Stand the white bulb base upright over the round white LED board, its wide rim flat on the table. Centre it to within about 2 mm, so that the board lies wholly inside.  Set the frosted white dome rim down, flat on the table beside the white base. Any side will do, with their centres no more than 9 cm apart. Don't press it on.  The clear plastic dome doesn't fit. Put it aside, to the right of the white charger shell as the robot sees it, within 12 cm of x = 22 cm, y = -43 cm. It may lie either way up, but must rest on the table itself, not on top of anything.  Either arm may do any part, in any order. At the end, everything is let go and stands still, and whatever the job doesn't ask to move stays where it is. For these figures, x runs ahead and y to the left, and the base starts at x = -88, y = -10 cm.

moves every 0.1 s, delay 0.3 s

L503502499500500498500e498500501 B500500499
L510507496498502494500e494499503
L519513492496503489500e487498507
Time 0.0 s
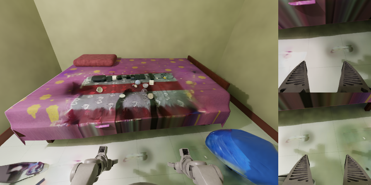C534 R567721345501588548600498501119e555613229 L446716349497586552600501503119e439613228 E500533

L527514488494504483500e480497511
L530511486493504478500e474495513
L530501487493504474500e470492516
L528486490494502471500e467489517
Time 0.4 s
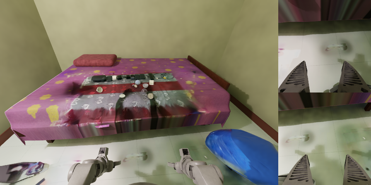C534 R567721345501588548600498501119e555613229 L455720346514587547599485499119e434612230 E500533

L522468498495500468500e465486518
L513449507497498467500e464483520
L502429519500496466500e464481519
L489412528503494466500e466478518
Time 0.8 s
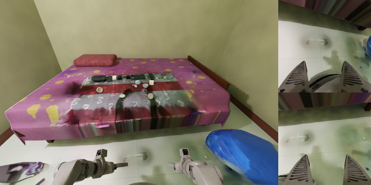C534 R567721345501588547600498501119e555613229 L470714341552576539583444499119e422608236 E500533

L476399535506492467500e468477516
L464393538508491469500e470476515
L456392537510491472500e474477513
L451398532511492476500e478478511
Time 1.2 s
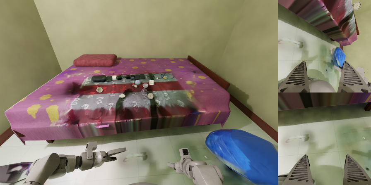C534 R567721345501588547600498501119e555613229 L469678352579539548545411500119e409600243 E500533

L454413524510493481500e483481509
L462433517508494486500e487486506
L477460509505497492500e493491504
L490483504502499497500e497496503
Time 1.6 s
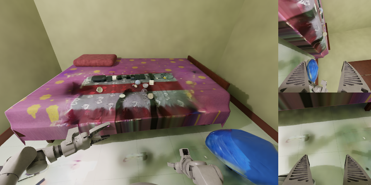C534 R567721345501588547600498501119e555613230 L450637364580502560511401489119e400593247 E500533

L497494502
L499498500
hold
hold
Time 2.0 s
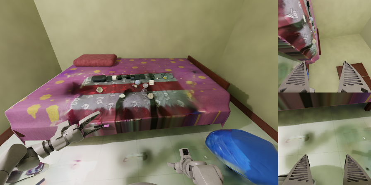C534 R567721345501588547600498501119e555613230 L445627366578494562504401485119e398590248 E500533

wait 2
R492496507501499501500e499500503
R470487526503495503500e498501513
R440472551507488507500e496501526
R414454572510483509500e495500540
R397435583512479509500e493497551
R384418585514474509500e493493559
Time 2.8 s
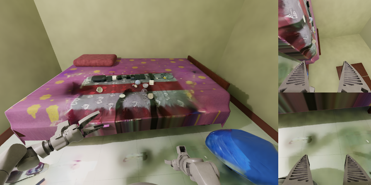C534 R554716354492586551599503510119e554613236 L444627366578494562504401485119e398590248 E500533

R382406576515472506500e493487564
R432439545509483503500e496491540
R437438537509483501500e496487541
R413424531511475499500e494480551
